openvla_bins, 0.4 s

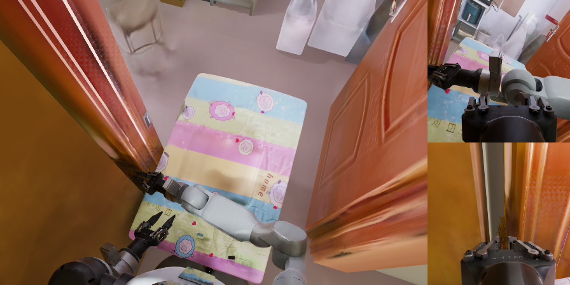R -306 128 1277, -82 -25 52, 47 -81 35, 16. L -156 241 1075, 51 -53 67, 82 8 -56, 55. Camera 1329, 0 -37 -93

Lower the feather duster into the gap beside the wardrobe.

127 131 133 128 128 128 0 128 128 128 128 128 128 140
